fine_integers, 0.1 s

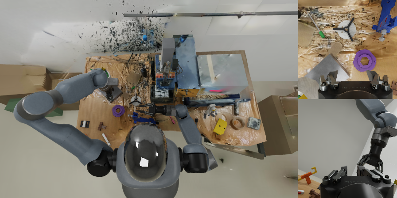R 320 73 241, 3 99 16, 90 -10 43, 25. L 431 243 194, 5 -5 -100, -100 -3 -5, 72. Camera -16 -15 1283, 36 1 -93, -1 -100 -1
31975,7266,24106,-8884,-13744,-16501,2454,43141,24305,19419,22545,-21845,1199,7186

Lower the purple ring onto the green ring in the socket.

31982,7247,24109,-8880,-13745,-16495,2524,42415,24155,18304,22689,-21637,1080,7258
